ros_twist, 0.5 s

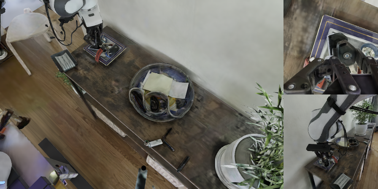R 642 135 49, -3 0 -100, 94 34 -3, 35. Camera 307 -437 728, 35 29 -89, 65 -76 1

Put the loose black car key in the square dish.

twist: {linear: {x: 0.000, y: 0.000, z: -0.001}, angular: {x: 0.01, y: 0.00, z: -0.01}}
gripper: {position: 0.000}
